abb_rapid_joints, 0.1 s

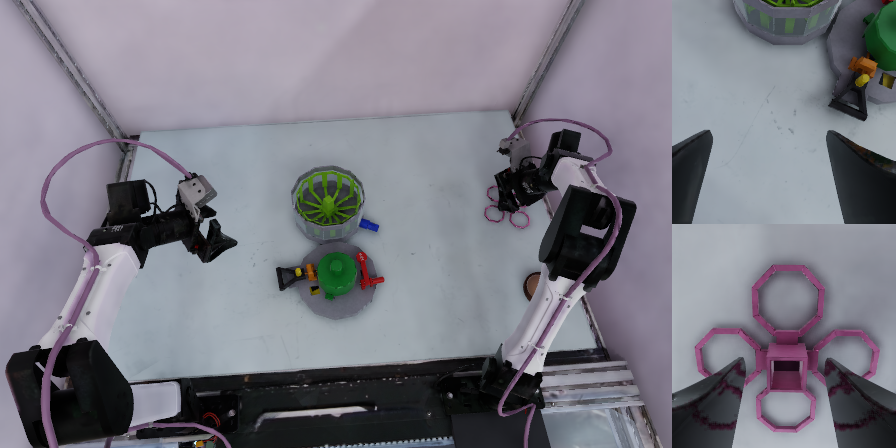R joints -24 126 94 -38 -24 -47, 451 -467 28, 46 22 -86, 44 -90 0, 54. L joints 5 81 58 -29 49 44, 344 225 177, 48 -72 -50, -83 -55 -1, 83. Camera -91 5 923, 49 -2 -87, -7 -100 -1
T_ROB_R: MoveAbsJ [-24.0,126.0,93.8,-37.8,-23.7,-46.7], vmax, fine, tool0;
T_ROB_R: g_MoveTo 54.5;
T_ROB_L: MoveAbsJ [4.8,80.8,57.8,-28.6,49.0,44.0], vmax, fine, tool0;
T_ROB_L: g_MoveTo 82.7;

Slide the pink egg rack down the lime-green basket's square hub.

T_ROB_R: MoveAbsJ [-24.2,126.2,94.1,-38.1,-23.6,-46.8], vmax, fine, tool0;
T_ROB_R: g_MoveTo 55.2;
T_ROB_L: g_MoveTo 83.3;
